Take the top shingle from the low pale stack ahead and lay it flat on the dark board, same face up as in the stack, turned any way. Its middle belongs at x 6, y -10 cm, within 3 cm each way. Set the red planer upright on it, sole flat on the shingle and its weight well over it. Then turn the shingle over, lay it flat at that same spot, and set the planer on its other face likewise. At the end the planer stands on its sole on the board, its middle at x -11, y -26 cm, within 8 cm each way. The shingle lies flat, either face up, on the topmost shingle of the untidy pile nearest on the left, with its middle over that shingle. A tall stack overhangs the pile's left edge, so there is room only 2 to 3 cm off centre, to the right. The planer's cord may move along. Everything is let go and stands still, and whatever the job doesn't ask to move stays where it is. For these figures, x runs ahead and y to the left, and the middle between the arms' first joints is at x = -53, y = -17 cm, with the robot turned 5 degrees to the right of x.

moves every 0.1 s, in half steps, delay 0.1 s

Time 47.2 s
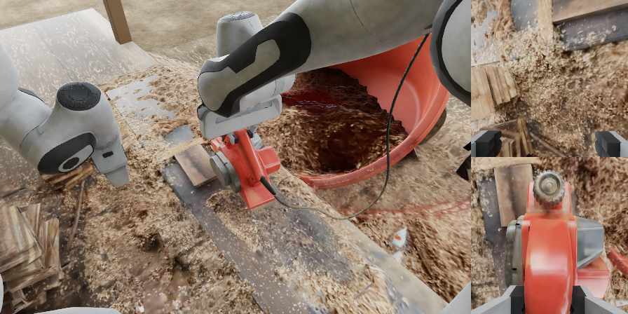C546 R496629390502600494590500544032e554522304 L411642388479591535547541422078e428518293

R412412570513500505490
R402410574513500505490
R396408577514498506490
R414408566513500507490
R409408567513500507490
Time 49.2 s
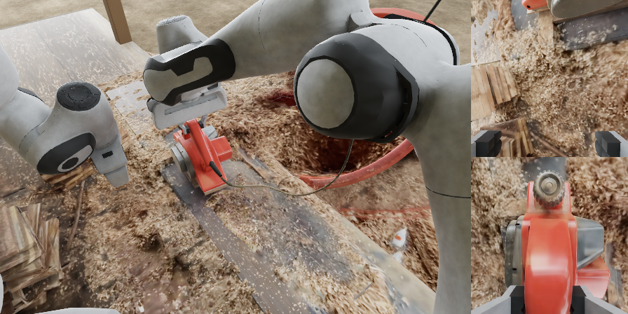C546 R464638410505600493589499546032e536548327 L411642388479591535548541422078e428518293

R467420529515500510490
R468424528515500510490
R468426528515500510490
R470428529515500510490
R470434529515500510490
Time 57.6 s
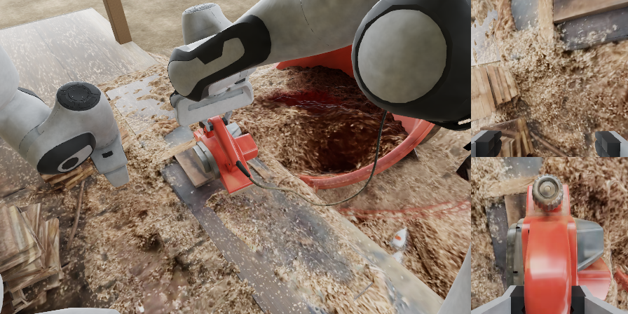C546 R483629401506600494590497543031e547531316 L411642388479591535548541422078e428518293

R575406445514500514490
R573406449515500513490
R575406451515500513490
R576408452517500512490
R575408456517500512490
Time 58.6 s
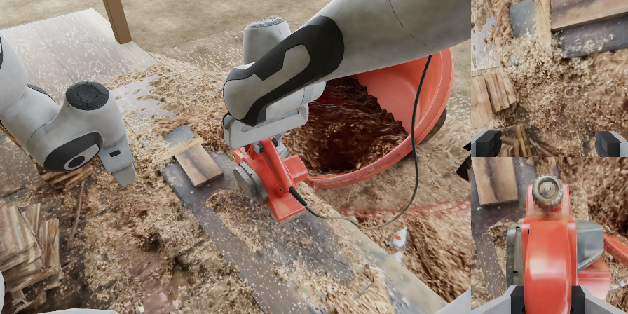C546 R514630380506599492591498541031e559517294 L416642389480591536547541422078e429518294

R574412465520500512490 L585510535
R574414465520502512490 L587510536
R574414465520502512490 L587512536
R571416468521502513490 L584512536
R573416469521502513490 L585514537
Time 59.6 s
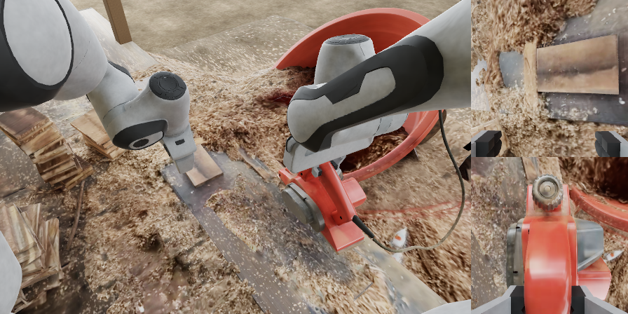C546 R545629361505599490592499539031e567512270 L450645401480591536546542421078e438523303

R530422502522500512490 L556510527497494500500
R518422510522500512490 L542510521
R517422515522500512490 L524506513
R514424517521500510490 L510506507
R512424522521500510490 L500502503
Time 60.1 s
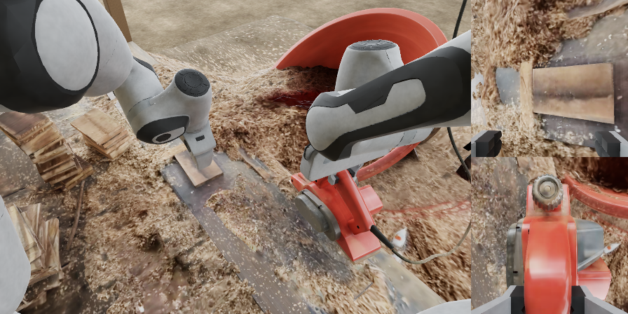C546 R552629356504599490593500538031e569512263 L459646405479591536546542421078e441525307

R512426522521498510490 L499502501
R511426523521498510490
R511426523522498509490
R512426524522500509490
R506424527522500509490
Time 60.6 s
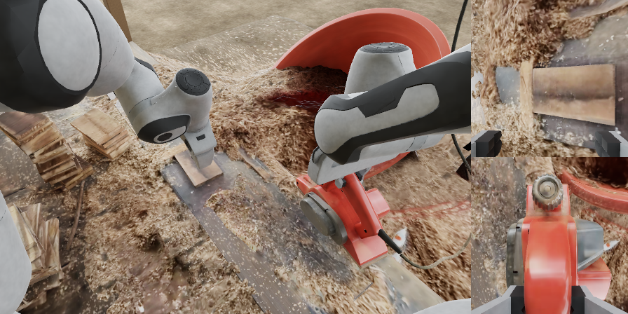C546 R555629353504599490593500537031e569512260 L459647405479591535547541422078e441525308

R502424531522498509490
R499426534521498508490
R496426537521498508490
R496426537521498508490
R496426537521498508490
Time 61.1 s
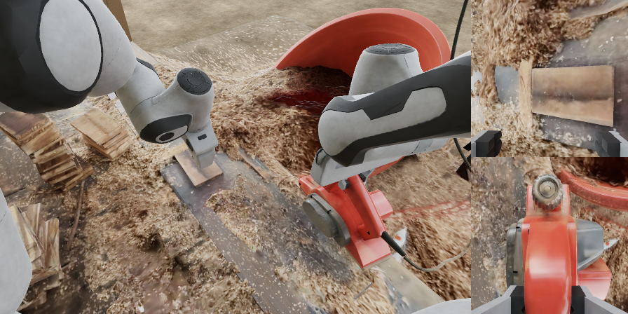C546 R556629352504600491593500537031e569512259 L459647405479591535548541422078e442525308

R496426537521498508490
R496426537521498508490
R496426537521498508490
R496426537521498508490
R496426537521498508490
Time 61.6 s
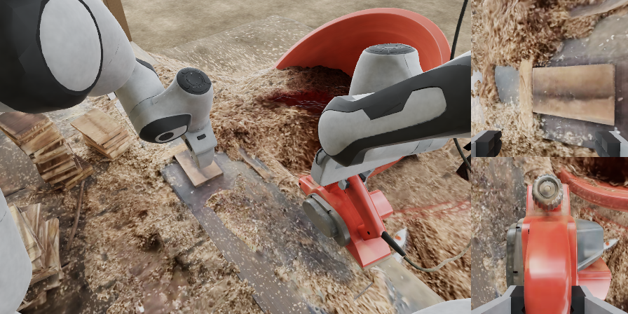C546 R556629352504600491593500537031e569512259 L459647405479591535548541422078e442526308

R496426537521498508490
R496426537521498508490 L511510523
R496426537521498508490 L520522547503500500500
R496426537521498508490 L529534571504500502500
R496426537521498508490 L535546586506500503500
R496426537521498508490 L533546581
R496426537521498508490 L533548584506498503500
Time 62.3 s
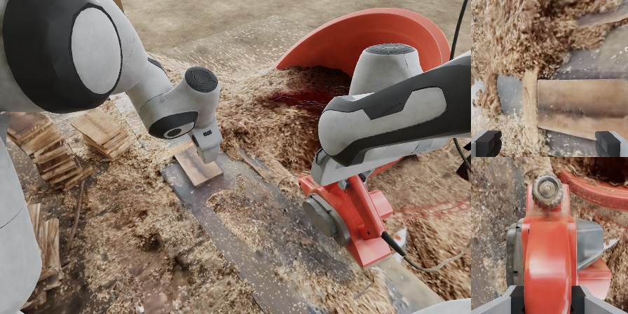C546 R556629352504600491593500537031e569512259 L463650413479591536546542422078e444530314

R496426537521498508490 L532546588506498503500
R496426537521498508490 L525536576506496503500
R496426537521498508490 L525536576506496503500
R496426537521498508490 L525536576507496502500
R496426537521498508490 L521542566507496502500
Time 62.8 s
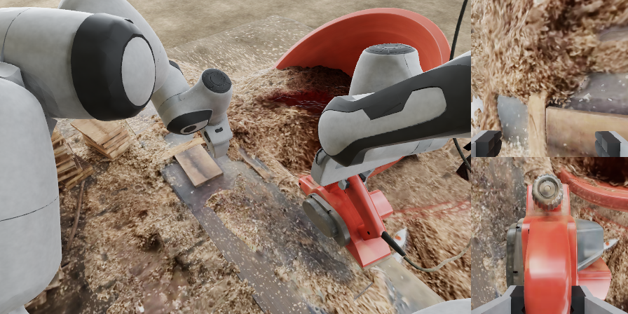C546 R556629352504600491593500537031e569512259 L468657426477590538545544422078e447540324

R496426537521498508490 L517548556506496500500
R496426537521498508490 L509548536504494502500
R496426537521498508490 L502546523503494500500
R496426537521498508490 L500536514503494500500
R496426537521498508490 L498526513
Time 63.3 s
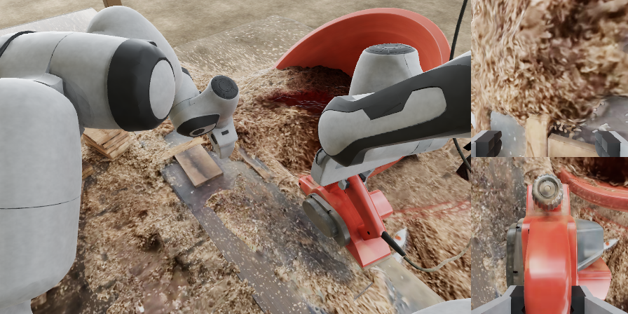C546 R556629352504600491593500537031e569512259 L471665432476589539544545423078e450548330

R496426537521498508490 L498518510504496499500
R496426537521498508490 L497512508504498499500
R496426537521498508490 L494508506506498497500
R496426537521498508490 L491506503506498497500
R496426537521498508490 L489504497506498497500
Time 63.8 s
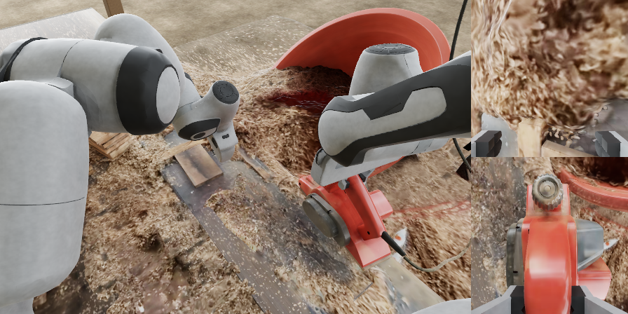C546 R556629352504600491593500537031e569512259 L470669433475589538545545423078e451551331

R496426537521498508490 L486502494506498497500
R496426537521498508490 L483500488506500497500
R496426537521498508490 L482500481506500497500
R496426537521498508490 L477498473504500496500
R496426537521498508490 L473496465504500496500
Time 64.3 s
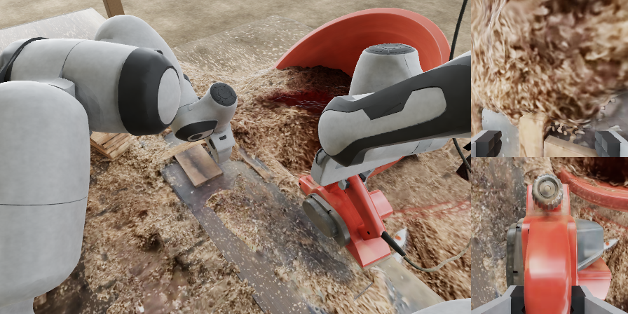C546 R556629352504600491593500537031e569512259 L468670432474589538545546423078e451551331

R496426537521498508490 L468492461504500496500
R496426537521498508490 L463490452
R496426537521498508490 L460492450
R496426537521498508490 L459492445
R496426537521498508490 L462492445
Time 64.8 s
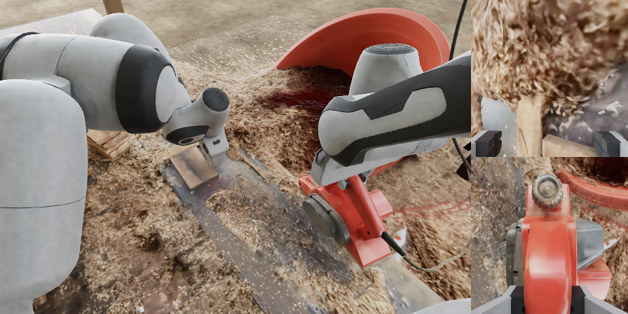C546 R556629352504600491593500537031e569512259 L463670429474588539545547424078e450549330

R496426537521498508490 L462492445
R496426537521498508490 L463490444
R496426537521498508490 L463490444
R496426537521498508490 L465490443
R496426537521498508490 L465490443502500493500
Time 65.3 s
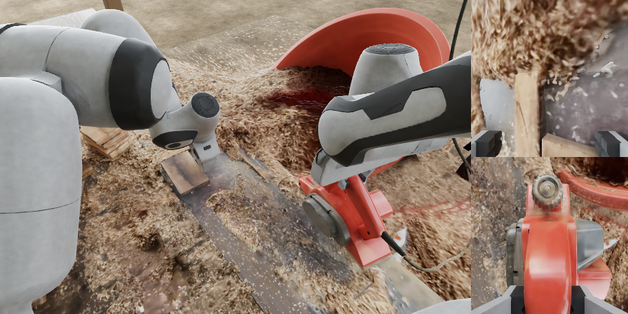C546 R556629352504600491593500537031e569512259 L457670424474588540544548424077e449546328

R496426537521498508490 L467490445502500493500
R496426537521498508490 L470490448500498494500
R496426537521498508490 L483490459
R496426537521498508490 L491490464
R496426537521498508490 L504464469502500493500
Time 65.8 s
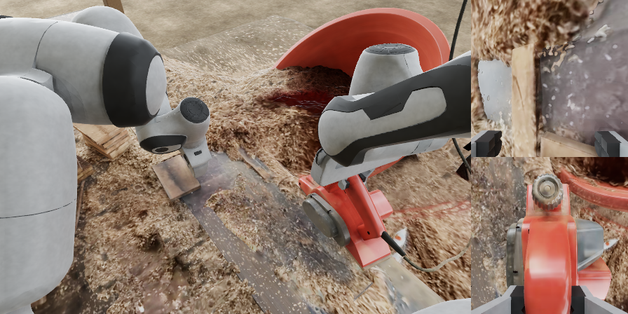C546 R556629352504600491593500537031e569512259 L451670419473588539545547424077e448543326

R496426537521498508490 L511440468503500494500
R496426537521498508490 L514434442502500493500
R496426537521498508490 L516438413500500494500
R496426537521498508490 L515452400
R496426537521498508490 L511464384496500496500
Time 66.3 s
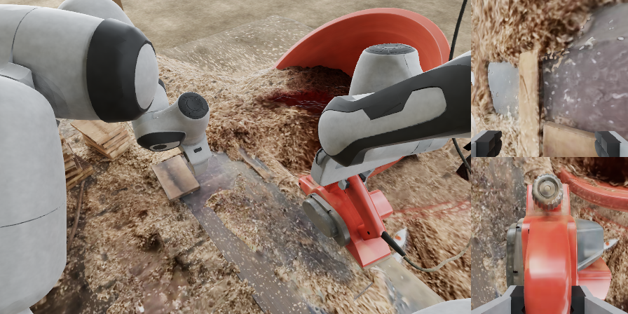C546 R556629352504600491593500537031e569512259 L453664415475588540545547424077e448538322

R496426537521498508490 L510472380
R496426537521498508490 L506474381
R496426537521498508490 L502478404
R496426537521498508490 L503478414500498494500
R496426537521498508490 L502478424500498494500
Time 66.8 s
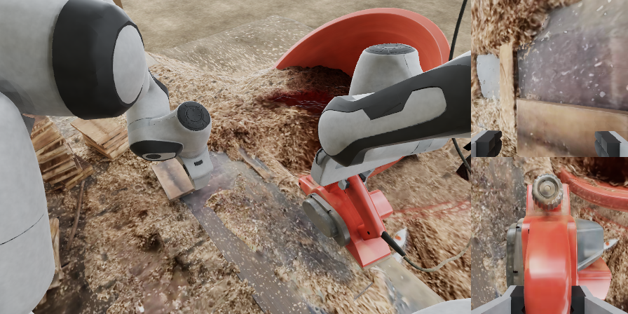C546 R556629352504600491593500537031e569512259 L455661400475589538545546423077e448531314

R496426537521498508490 L502480429
R496426537521498508490 L502482435
R496426537521498508490 L503484442
R496426537521498508490 L503484448
R496426537521498508490 L504486452
